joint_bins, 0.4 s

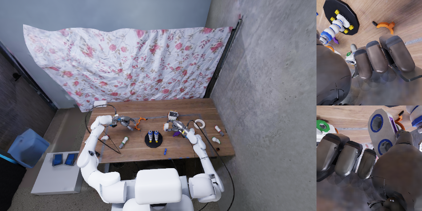R joints -59 -33 -4 -104 -20 11 26, 563 -125 164, 16 73 -66, -99 14 -9, 53, tips -51 -124 238, -52 -191 243, -20 -140 138, -1 -142 133, 16 -149 128. L joints 12 53 41 -69 -9 -23 -56, 556 201 188, -50 -42 -76, 87 -22 -45, 67, tips -94 124 213, -95 206 218, -43 152 124, -25 150 119, -8 162 111. Camera -118 13 1284, 65 -4 -76, -6 -100 1

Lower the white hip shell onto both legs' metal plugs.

99 146 151 100 156 92 130 31 128 128 128 128 128 128 128 128 128 128 128 128 128 128 128 128 121 130 120 126 141 128 199 127 127 128 128 129 128 128 128 128 128 128 128 128 128 128
